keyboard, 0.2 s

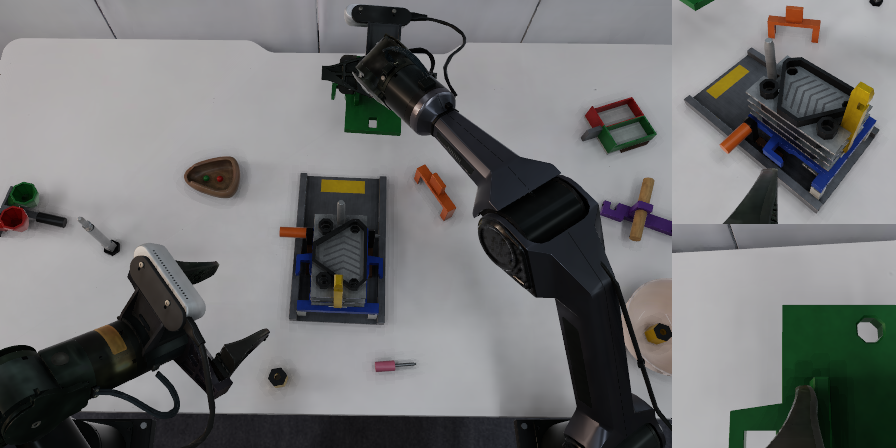R 63 705 543, 1 82 57, 100 3 -5, 62. L -117 599 152, 64 58 50, 63 -3 -78, 93. Camera 858, 0 92 38, 100 0 0

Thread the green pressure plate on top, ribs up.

R> a14 r14 s24 j1 x41
